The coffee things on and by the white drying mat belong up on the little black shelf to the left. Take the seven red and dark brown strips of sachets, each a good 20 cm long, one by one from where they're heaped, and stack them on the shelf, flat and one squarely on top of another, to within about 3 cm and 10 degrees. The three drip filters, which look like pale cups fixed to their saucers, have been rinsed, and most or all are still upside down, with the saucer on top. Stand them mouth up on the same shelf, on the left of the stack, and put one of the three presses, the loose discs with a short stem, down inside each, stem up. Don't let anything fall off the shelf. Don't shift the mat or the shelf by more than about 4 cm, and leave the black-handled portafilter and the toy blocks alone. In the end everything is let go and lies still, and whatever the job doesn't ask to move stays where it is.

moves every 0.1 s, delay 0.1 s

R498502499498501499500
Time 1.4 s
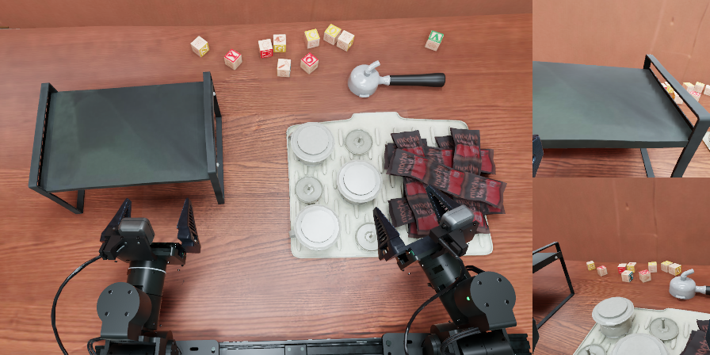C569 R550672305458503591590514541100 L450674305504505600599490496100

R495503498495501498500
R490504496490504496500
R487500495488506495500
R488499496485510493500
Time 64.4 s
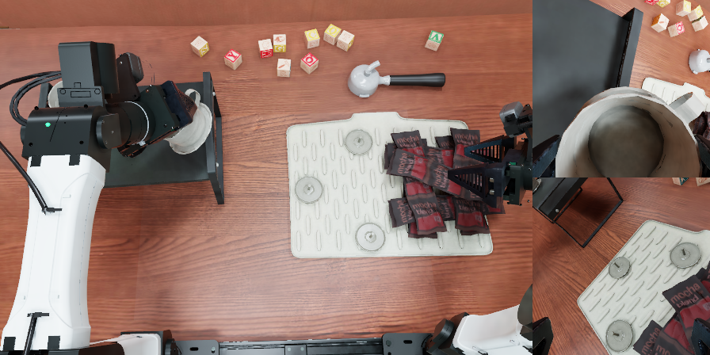C569 R576669318423555532558540571083 L457656335525582552587457526076

R534520502515485481500 L462508512500495522490
R535521501514485481500 L462507512500495522490
R536524501512485481500 L462507512499495522490
R536526502510485482500 L463506512499495521490
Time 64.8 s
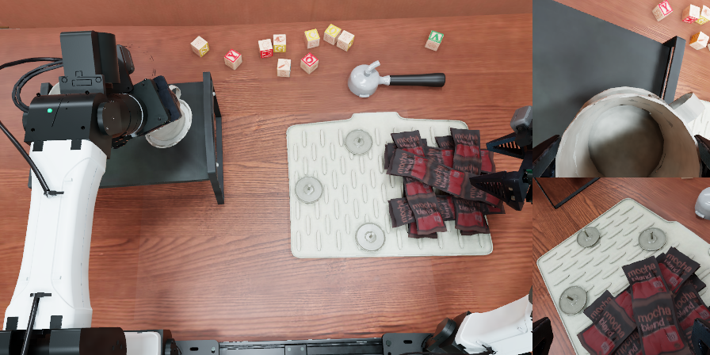C569 R587674320431565531552515584083 L448659339507585552592475530076

R525521500506489487500 L471504508500496516490
R519522499502490490500 L473503507500497514490
R515522500500492492500 L475502508501497513490
R515524501499493493500 L475503508500497513490
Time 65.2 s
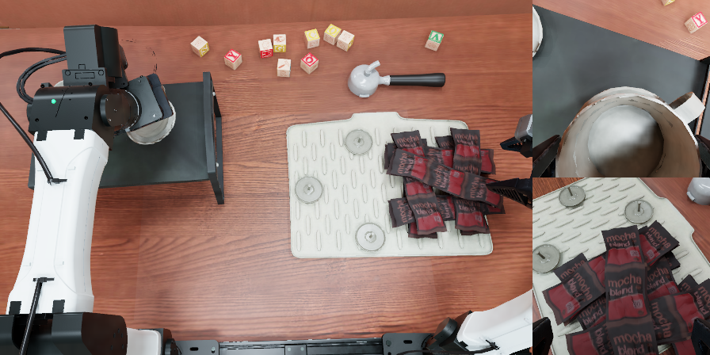C569 R595680321438573528543502590083 L441660341493586551594488532076

R512521499498495495500 L478503506500497511490
R507518499498497497500 L482501504500498509490
R503517499 L485500504500498507490
R499516499 L486500503500498506490
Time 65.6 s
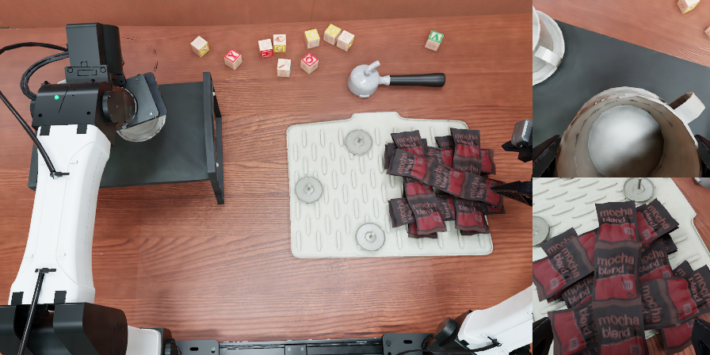C569 R599685322442577526539497592083 L438661342486585550594496534076

R496517497496500502500 L488500503500498505490
R493519495495500503500 L488499503500499505490
R493520494495500504500 L489499504501499505490
R491520494495500504500 L489500503501499504490
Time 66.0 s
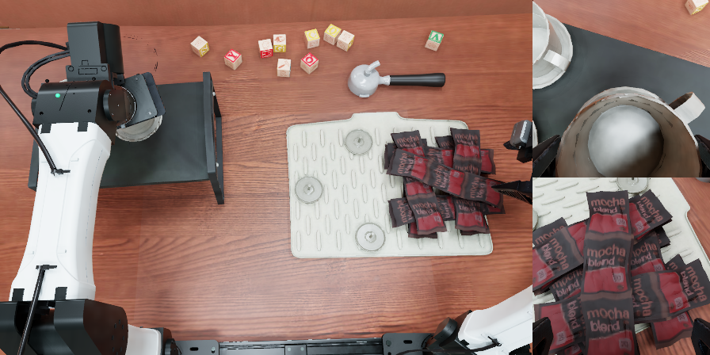C569 R600687323444578527538495592083 L437661343483585550594499534076

R491517494495500504500 L490500502500499504490
R491514494495500505500 L491501501500499503490
R491511494495500505500 L491501501
R492511495495500505500 L492501501
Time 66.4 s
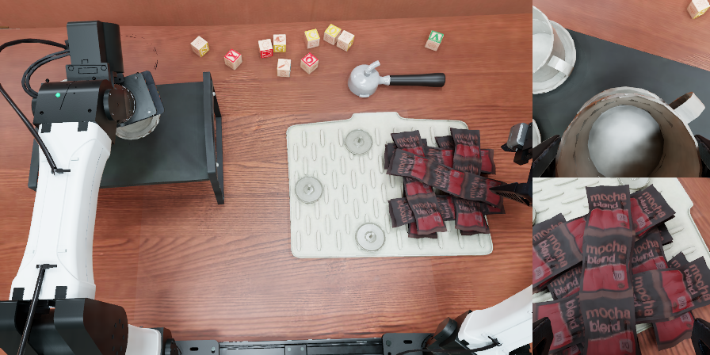C569 R600689323444578527538495592083 L435661344481584551594500535076

R492511495495500504500 L493502500
R492510495495500504500 L496502500
R492508495496500504500 L498502500
R495505497497501503500 L499503499
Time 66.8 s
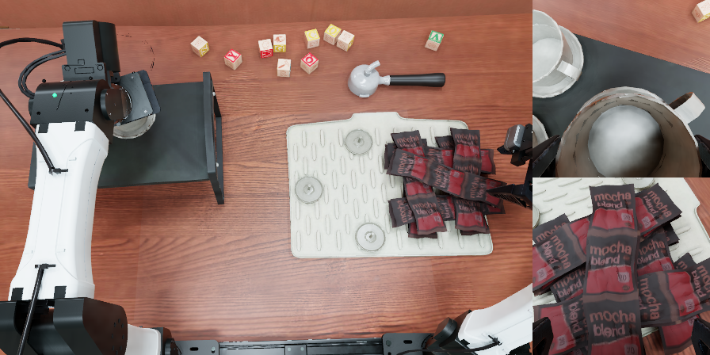C569 R598691322442578525537499593083 L434661344480584551594501535076

R497502498 L500502499
L500502499
L500502499
L500502499
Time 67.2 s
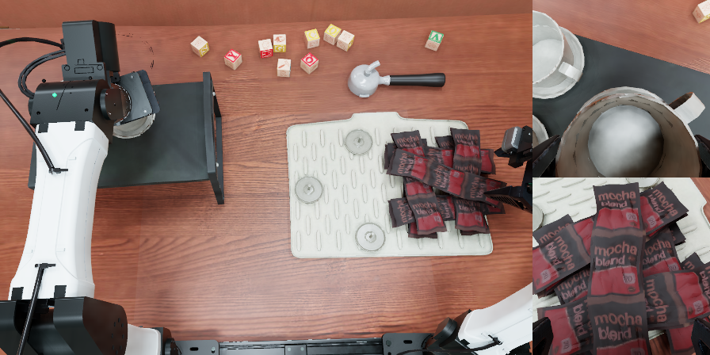C569 R598691322441577524538500593083 L434661344480584551594501535076

L500502499
L501503499
L501502499
L501502499
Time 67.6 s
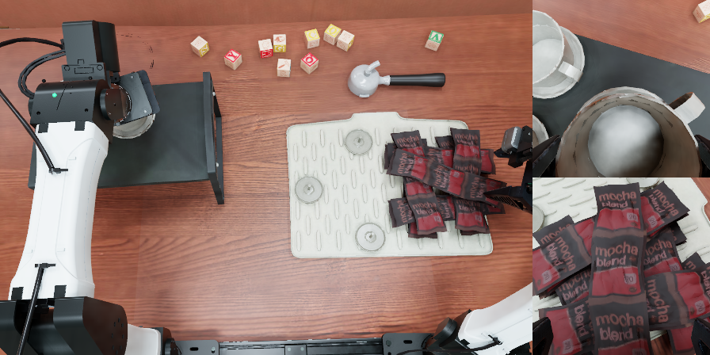C569 R598691322441577524538501592083 L434661344480584551594501535076

hold
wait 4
L493503499
L486506499
L483514498
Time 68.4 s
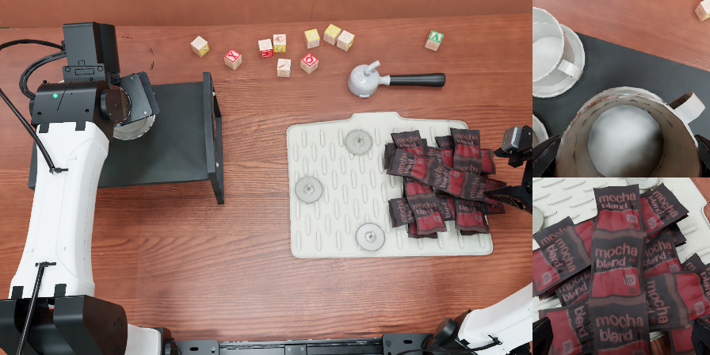C569 R598691322441577524538501592083 L432663344479584550593502537076

L488517498
L494517497499503499490
L498509498501503498490
L500505500502503498490
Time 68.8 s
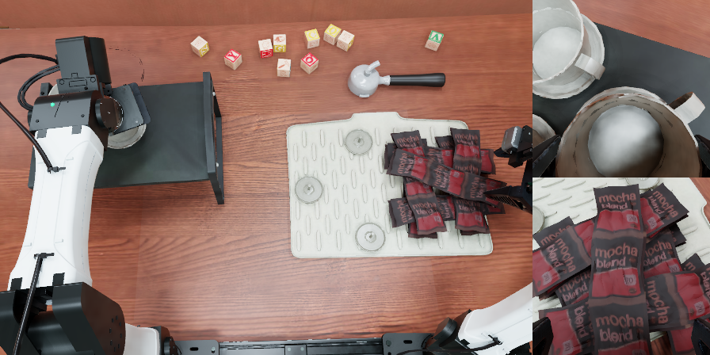C569 R598691322441577524538501592083 L427670343477585548593504538076

L503504499502503498490
L504503499502502499490
L503501499502502499490
L503500499502502499490
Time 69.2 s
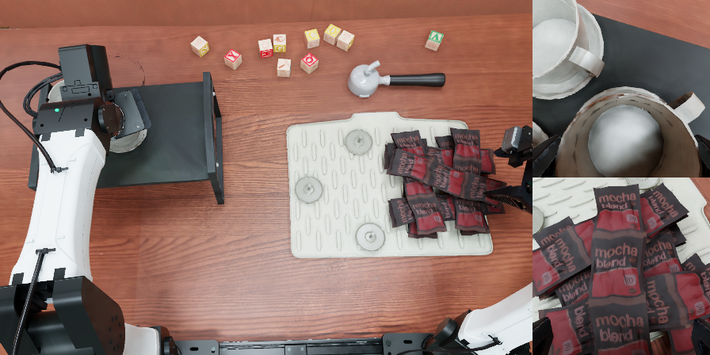C569 R598691322441577524538501592083 L427675343478585547593504537076

L504499500503502498490
L504500500503502498490
L504499498502502498490
L504499497
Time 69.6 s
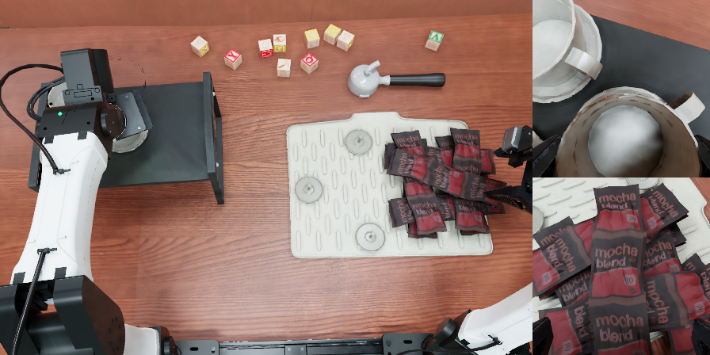C569 R598691322441577524538501592083 L427675344477584550593503537076

L503499497
L503499497
L503500497
L503500497
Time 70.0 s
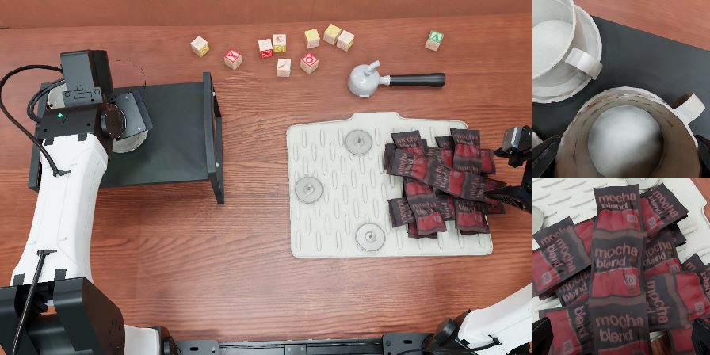C569 R598691322441577524538501592083 L427675343478584550593502537076

L503499498
L502499499
L502499499
hold
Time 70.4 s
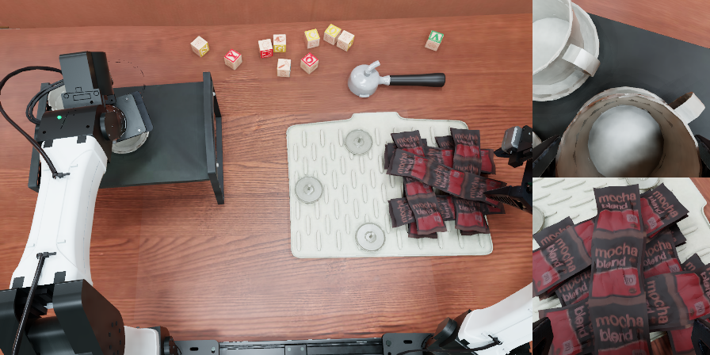C569 R598691322441577524538501592083 L427675343479584550593502536076

hold
hold
hold
L500499500500500500515
L500499500500500500515
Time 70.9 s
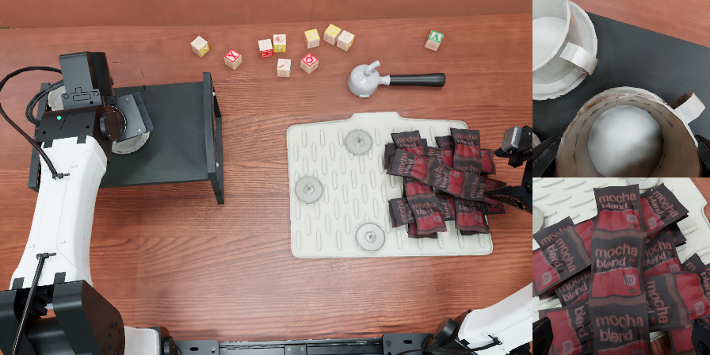C569 R598691322441577524538501592083 L428675343480584550593501536076

L500499500500500501514
hold
hold
hold
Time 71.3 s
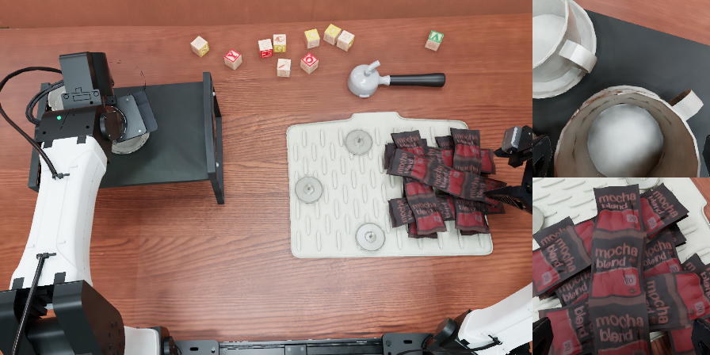C569 R598691322441577524538501592083 L428675343480584550594501535090

hold
L500491502501500501500
L500483504503500501500
L502468502504500501500
L504453501505500501500
L516455498505503501500
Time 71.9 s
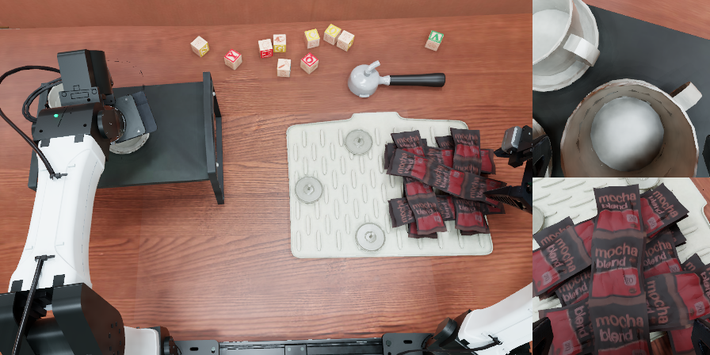C569 R598691322441577524538501592083 L428671341481586548594502535090

L528464497505505501500
L537478494502506501500
L539485494501506501500
L538487494501505501460
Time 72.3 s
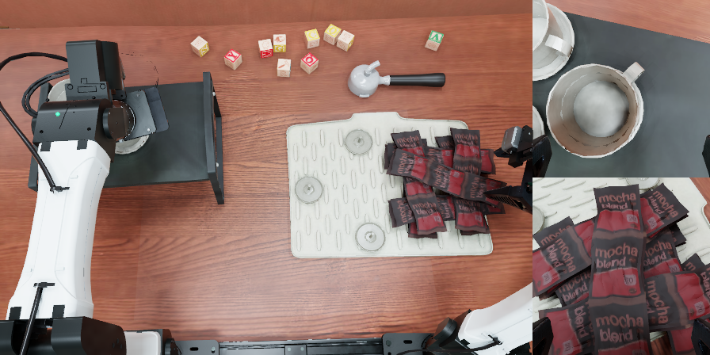C569 R598691322441577524538501592083 L440664338485586549597502526090

L538486493501504500460
L538485493502504500470
L538484494502503500487
L538486493502504500494
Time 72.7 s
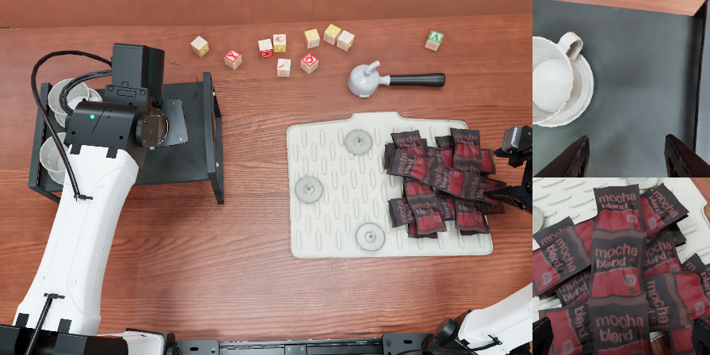C569 R598691322441577524538501592083 L454663333490587548599503516039

L538487493502504500500
L539491493502504500500
L539492493502504500500
L539497493501504500500
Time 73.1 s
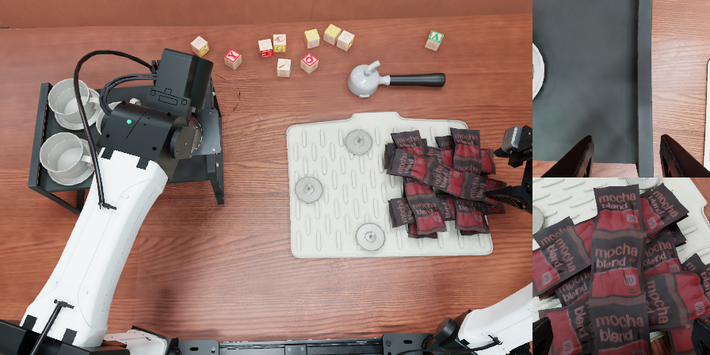C569 R598691322441577524538501592083 L468662329495588547600503506039

L538501494500504500500
L538507495500504500500
L538512495499504501500
L537520496498505501500
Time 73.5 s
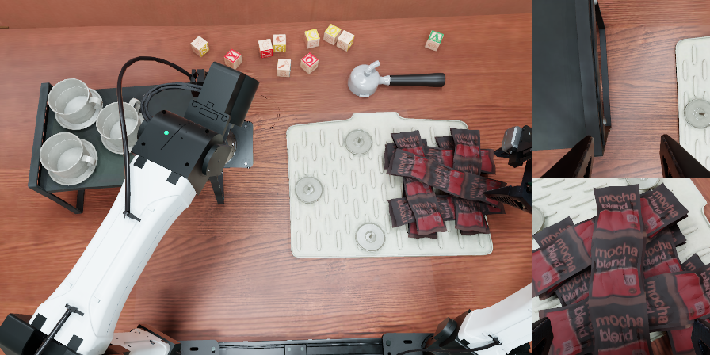C569 R598691322441577524538501592083 L483663325501588547600502495039

L536526496498505501500
L533533495497505502500
L532537494496505503500
L529541494496505503500
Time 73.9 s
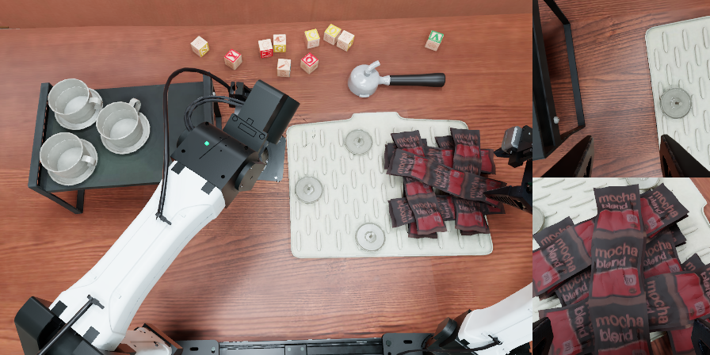C569 R598691322441577524538501592083 L493669323505589546599501487039

L528543494496505503500
L526544494496505503500
L526544493495506502500
L526544492495506502500
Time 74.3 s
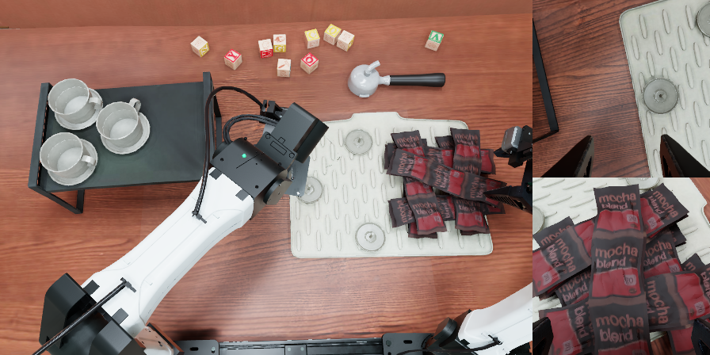C569 R598691322441577524538501592083 L503682321508590543598502479039

L526544491495507502500
L520534493496505502500
L516532494496504502500
L515530497496504501500
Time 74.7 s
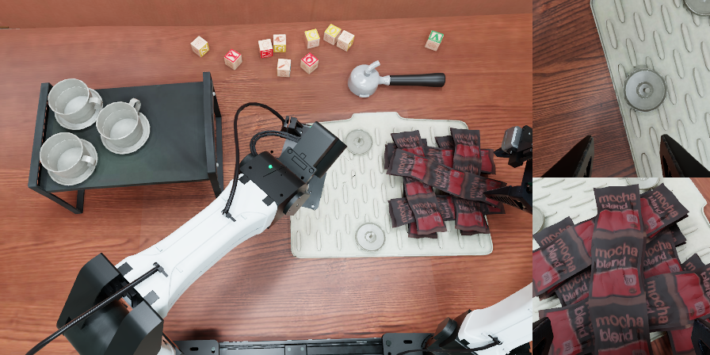C569 R598691322441577524538501592083 L508689319510590542597502474039

L515532497496504501500
L512530496496504502500
L509526497496503502500
L507523499497502502500
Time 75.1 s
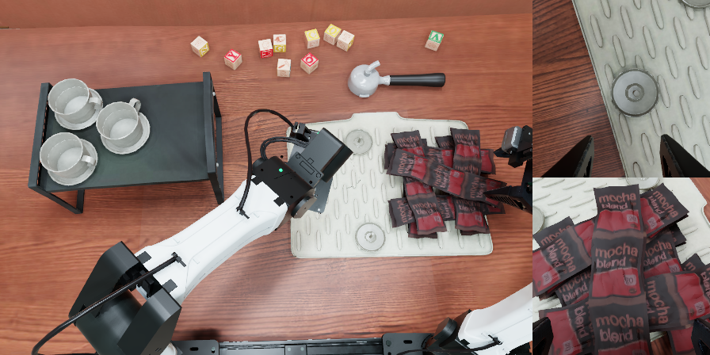C569 R598691322441577524538501592083 L511695319511591540596501471039

L506522500497502502500
L505522500497502502500
L504522500498502502500
L503522501498502502500
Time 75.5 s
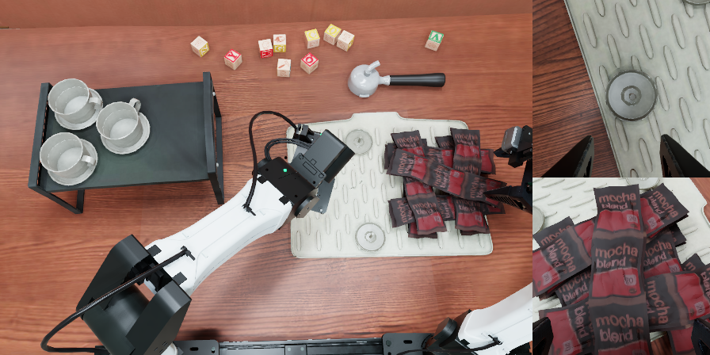C569 R598691322441577524538501592083 L513698320512591540596500471039

L503522501497501502500
L502519500497501502500
L501516499497501502500
L501513499
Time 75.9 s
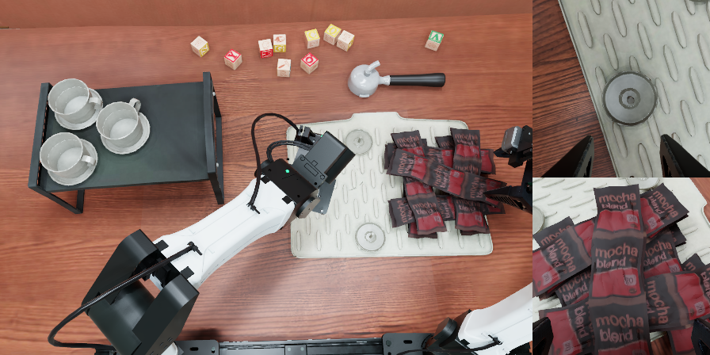C569 R598691322441577524538501592083 L513700320512591539595501470039

L501513499
L501513500
L501513499
L501511499
L501506500
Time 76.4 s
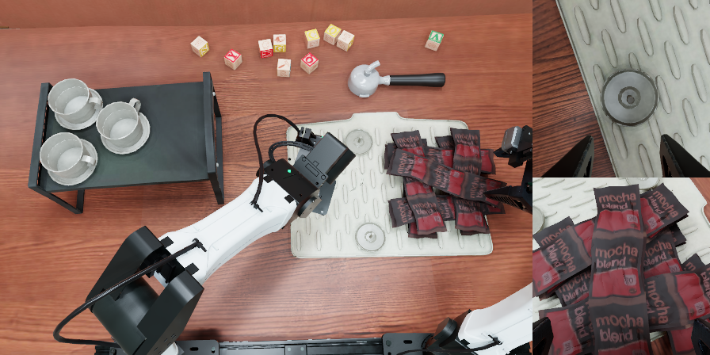C569 R598691322441577524538501592083 L513703320511592537595501469039

L501502500
hold
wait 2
L503506505
L505511509
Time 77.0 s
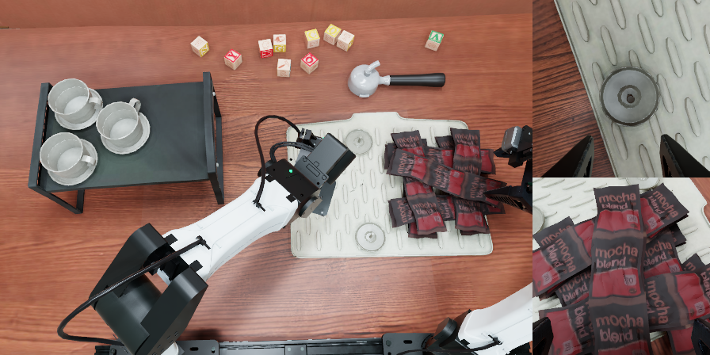C569 R598691322441577524538501592083 L514704321511592537595501469039

L507518511
L508518512
L507514513
L506509513
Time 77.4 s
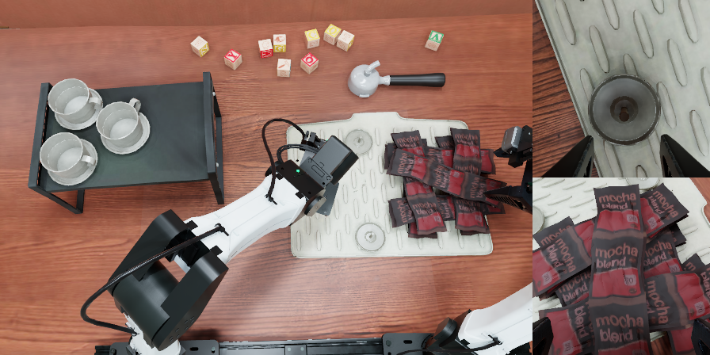C569 R598691322441577524538501592083 L516712322510593536595502468039

L505505513
L505502512
L505500512502499498500
L505500512502499498500
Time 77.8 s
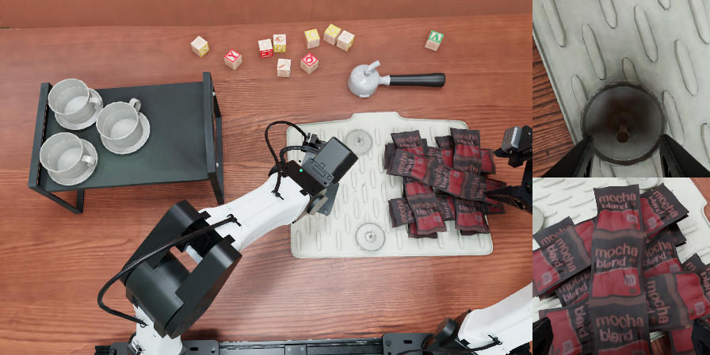C569 R598691322441577524538501592083 L516716324510593535595502468039

L505500512502499498500
L505500512
L504498511
L504496510
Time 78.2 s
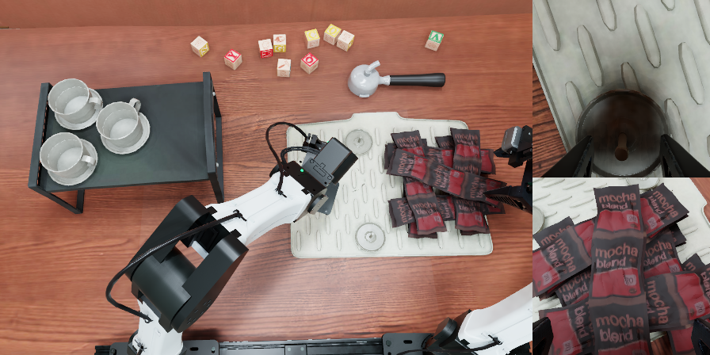C569 R598691322441577524538501592083 L516719325509593535595502468039

L504494509
L504493509
L504493509
L504493509
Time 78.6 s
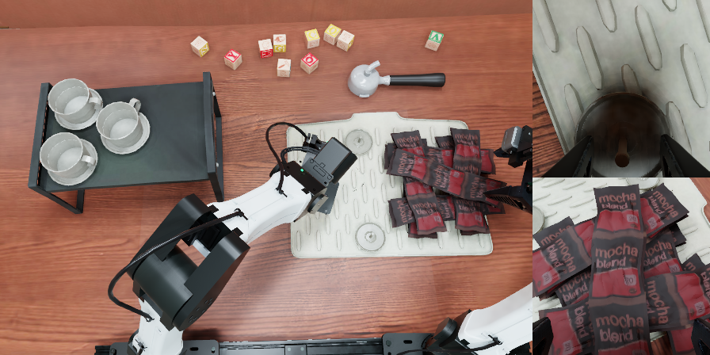C569 R598691322441577524538501592083 L517719325510593536595502469039

L503494507
L501496504
L501498501
L500499501
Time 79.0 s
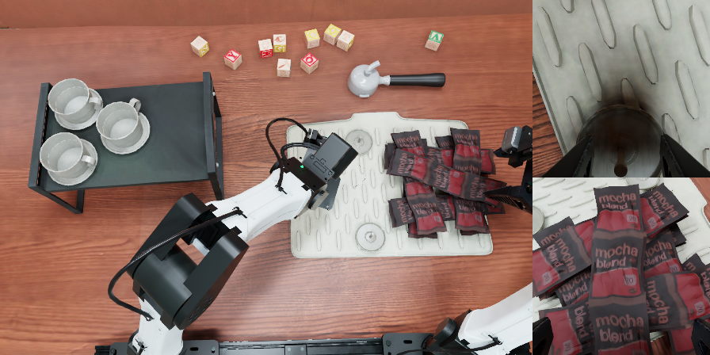C569 R598691322441577524538501592083 L517717327511592537595501469039

hold
L500500500500500500462
L500500500500500500462
L500500499500500500488
